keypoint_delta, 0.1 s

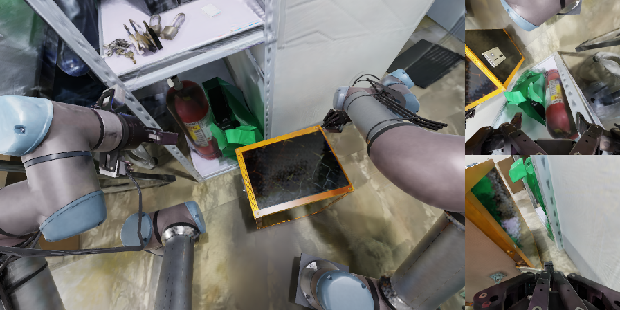R 268 779 456, -71 69 -15, 7 28 96, 0. L -254 443 281, 15 87 47, -96 1 29, 88. Camera 1048, -12 90 42, 99 14 0

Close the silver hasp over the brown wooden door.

R483513492499500501499500501
